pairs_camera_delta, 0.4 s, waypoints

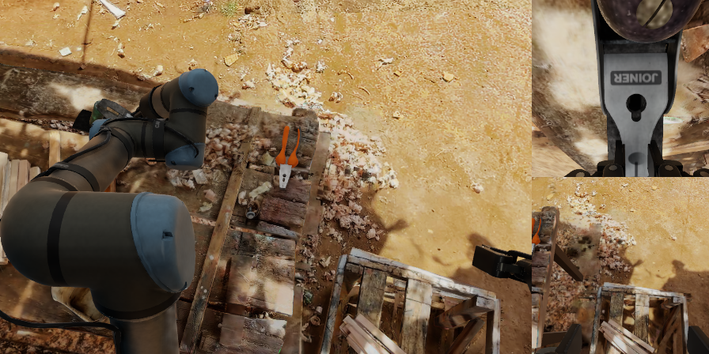R 347 113 666, 8 -5 100, 98 18 -7, 88. L -323 -138 1170, -63 14 77, -31 85 -41, 21. Camera 1073, 0 -44 -90

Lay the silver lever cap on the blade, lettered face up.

R: position x=+0 y=+0 z=+0 | L: position x=+0 y=+1 z=+3 grip=-8
